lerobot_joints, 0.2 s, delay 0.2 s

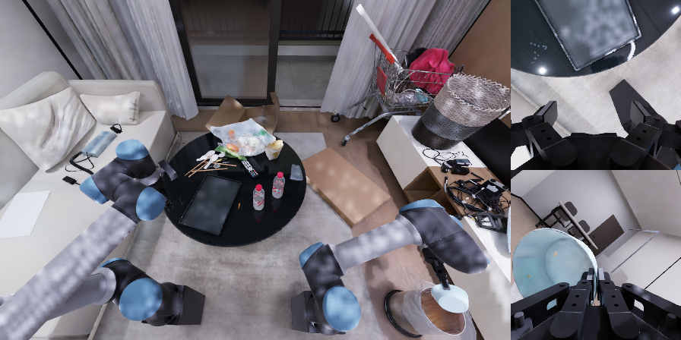R joints -251 -22 62 -20 -145 146, 107 -851 55, -95 25 20, 31 57 76, 4. L joints -205 -116 116 -88 -90 18, 325 328 309, -4 1 -100, -68 -73 2, 85. Camera -49 -62 1000, 62 3 -78, 4 -100 -1
{"right_j1.pos": -251.2, "right_j2.pos": -22.2, "right_j3.pos": 62.0, "right_j4.pos": -20.0, "right_j5.pos": -144.6, "right_j6.pos": 145.8, "right_grip.pos": 5, "left_j1.pos": -204.8, "left_j2.pos": -115.5, "left_j3.pos": 116.1, "left_j4.pos": -88.0, "left_j5.pos": -90.3, "left_j6.pos": 18.2, "left_grip.pos": 100}

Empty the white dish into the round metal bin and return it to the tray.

{"right_j1.pos": -244.0, "right_j2.pos": -46.0, "right_j3.pos": 84.4, "right_j4.pos": -49.3, "right_j5.pos": -139.1, "right_j6.pos": 124.4, "right_grip.pos": 0, "left_j1.pos": -204.8, "left_j2.pos": -115.5, "left_j3.pos": 116.1, "left_j4.pos": -88.0, "left_j5.pos": -90.3, "left_j6.pos": 18.2, "left_grip.pos": 100}
